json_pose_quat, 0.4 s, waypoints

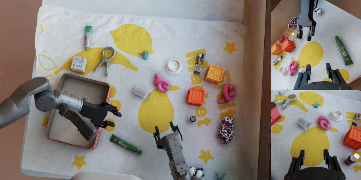R 294 -112 84, 80 36 -49, 43 -90 5, 45. L 291 59 148, -8 -80 -59, -76 44 -48, 37. Camera 146 -32 1366, 20 3 -98, 14 -99 0
{"right": {"position": [0.294, -0.112, 0.084], "rotation": [0.091, -0.837, -0.204, -0.499], "gripper": 0.045}, "left": {"position": [0.291, 0.059, 0.148], "rotation": [0.222, 0.357, -0.818, 0.392], "gripper": 0.037}}

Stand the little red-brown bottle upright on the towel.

{"right": {"position": [0.297, -0.205, 0.047], "rotation": [-0.012, -0.849, 0.015, -0.528], "gripper": 0.046}, "left": {"position": [0.390, 0.042, 0.191], "rotation": [0.289, 0.235, -0.858, 0.354]}}
